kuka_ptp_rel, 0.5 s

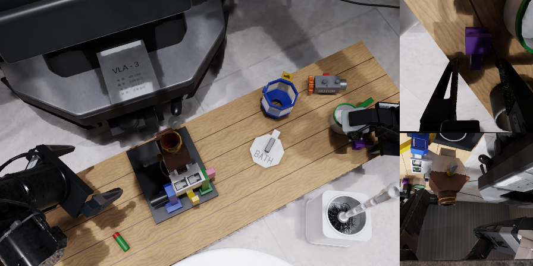R joints 29 100 -51 3 16 83, 226 -105 334, -28 54 -79, -88 -48 -2, 100. L joints 17 124 -67 -6 -17 125, 304 422 171, -6 -9 -99, -92 38 2, 37. Camera 427 4 912, -33 12 -94, 34 94 0

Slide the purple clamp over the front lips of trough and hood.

R: GRIP(101.0)
L: PTP_REL {A1 -0.50, A2 2.11, A3 -0.86, A4 -1.38, A5 0.34, A6 -0.46}
L: GRIP(36.3)
